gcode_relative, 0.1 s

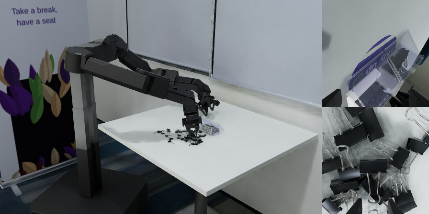R 584 -46 36, 9 17 -98, 94 31 14, 22. L 598 263 58, 40 -72 -56, 62 -24 75, 60. Camera 987 -1670 802, -32 88 -34, 94 34 0

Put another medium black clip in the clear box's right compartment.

T1 G91 G1 X0.3 Y0.5 Z0.1 A0.0 B0.0 C0.0 S22.3
T2 G91 G1 X0.0 Y0.0 Z0.0 A0.0 B0.0 C0.0 S60.5
